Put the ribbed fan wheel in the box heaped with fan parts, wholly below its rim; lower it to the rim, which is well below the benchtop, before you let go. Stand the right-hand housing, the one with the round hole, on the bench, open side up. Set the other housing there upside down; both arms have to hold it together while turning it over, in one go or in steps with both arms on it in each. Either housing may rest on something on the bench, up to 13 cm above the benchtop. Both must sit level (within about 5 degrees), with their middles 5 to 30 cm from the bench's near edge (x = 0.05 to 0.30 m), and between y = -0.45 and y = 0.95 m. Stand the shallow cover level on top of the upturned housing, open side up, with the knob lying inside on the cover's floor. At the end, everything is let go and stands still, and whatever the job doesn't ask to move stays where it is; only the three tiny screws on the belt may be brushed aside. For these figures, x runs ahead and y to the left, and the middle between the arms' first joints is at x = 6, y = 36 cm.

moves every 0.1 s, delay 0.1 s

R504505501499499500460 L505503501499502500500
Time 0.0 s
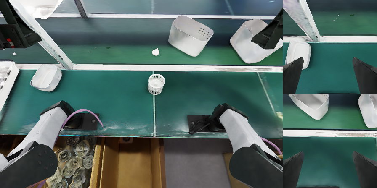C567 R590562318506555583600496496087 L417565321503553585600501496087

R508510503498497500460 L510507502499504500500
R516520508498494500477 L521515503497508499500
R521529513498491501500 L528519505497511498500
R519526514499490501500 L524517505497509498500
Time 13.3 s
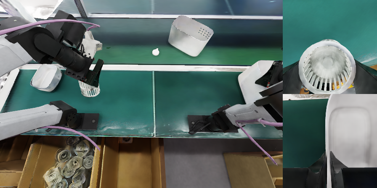C567 R628617313505579561600500492005 L443611307514596523592495462074

R497503500504499498495 L453506491497486506490
R496502499503499499495 L460507491496489506490
R495501499 L460507490496489506490
R495501498 L458507490497487505490
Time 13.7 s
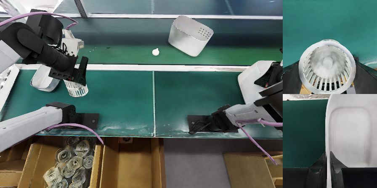C567 R628618313506579561600499492005 L431611308507597524597498477074

R495501498 L463507489497489505490
R495501499 L464507485496489504490
R496501499 L462507482496487504490
R497500500 L467507482496489503490
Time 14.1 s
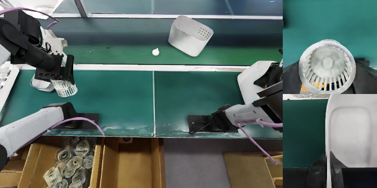C567 R627618313506578562600498492005 L418611308498597524600502497074

L469507478495489503490
L468507474495488503490
L473507474495489502490
L475507470495489502490
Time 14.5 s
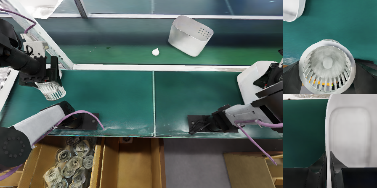C567 R627618313506578563600498493005 L406611303491597522599506515074

L475507467495487501490
L480507469495489501490
L483506466495489500490
L484506462495488500490
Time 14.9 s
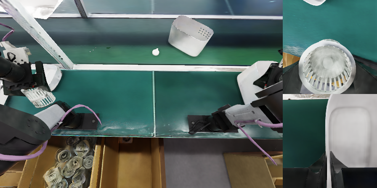C567 R627618313506578563600498493005 L396612296485597518594509532074

L487506464495489500490
L492506463495489499490
L494506459495488499490
L496506463495489498490
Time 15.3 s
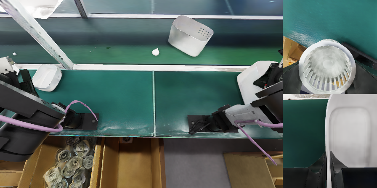C567 R627618313506578563600498493005 L389611284480597512586512550074

L501506462495489498490
L503506459495488498490
L505506462496489497490
L510506461496489497490
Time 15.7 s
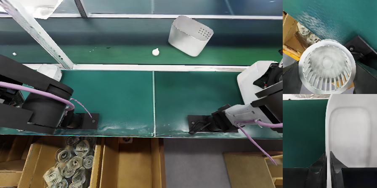C567 R627618313506578563600498493005 L387611272478597505575514564074

L513506460496488497490
L514507465497489496490
L513508466497488496490
L512509463498486496490
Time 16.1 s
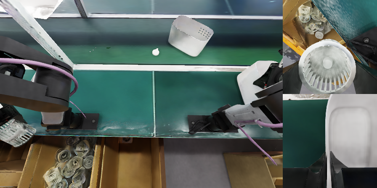C567 R627618313506577563600498493005 L388611260477597498563516576074

L510509472499489496490
L503512473500489496490
L497514470500486497490
L498512475501488498490
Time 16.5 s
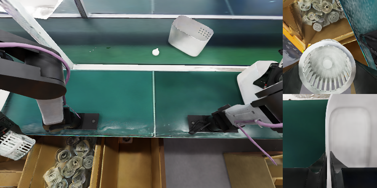C567 R627618313506577563600498493005 L388614249480598493549516586074

L499513474501487498490
L496513470501486499490
L495513472501486499490
L498514471501486499490
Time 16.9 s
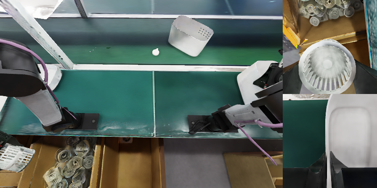C567 R627618313506577563600498493005 L386620239485599492535513593074

L500514468501484500490
L501514468501484500490
L505516470502484500490
L507518469501484500490
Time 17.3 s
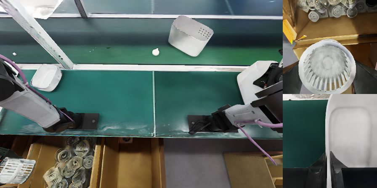C567 R627618313506577563600498493005 L386625228487599490519512597074

L508519469502483500490
L510521471502483500490
L512522471502483500490
L514523472502483500490
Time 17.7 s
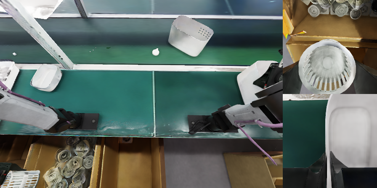C567 R627618313506577563600498493005 L389633216489599489501511599074

L510515483502488500490
L509519488501488501490
L507525488501486501490
L511532489503484501490
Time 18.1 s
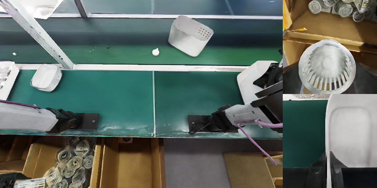C567 R627618313506577563600498493005 L391640208489598486487513598074

L510539500505484500490
L506542505504484501490
L505546513505483501490
L509535519507487499490
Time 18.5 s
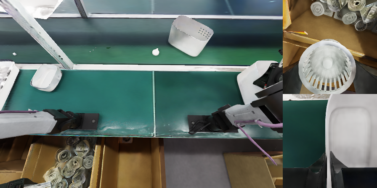C567 R627618313506577563600498493005 L391652204489598484473513595074

L508534520507486500490
L505537516505485501490
L505546519506483501490
L508537523507486499490
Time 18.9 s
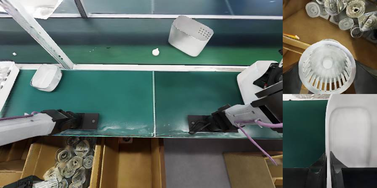C567 R627618313506577563600498493005 L390664204488598484461511591074

L507536522507486500490
L504537518505485501490
L504544520506483501490
L507534522507486499490
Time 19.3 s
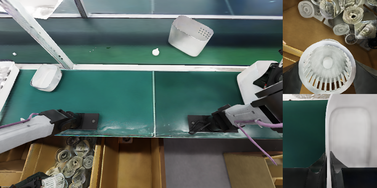C567 R627618313506577563600498493005 L389676205488598484449508586074

L507534522507486500490
L503536517505485501490
L503543518505484501490
L503531516505487500490
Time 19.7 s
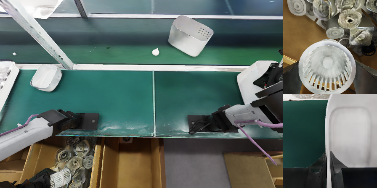C567 R627618313506577563600498493005 L390688209489598486438505579074

L500529511504486501490
L498532506502485502490
L498539508503484502490
L502531514504486501490
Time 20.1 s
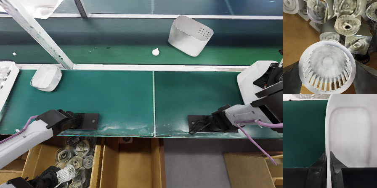C567 R627618313506577563600498493005 L388700210489598486429502570074

L502526513504487501490
L500522508503488501490
L500521507503489501490
L502518509503491501490
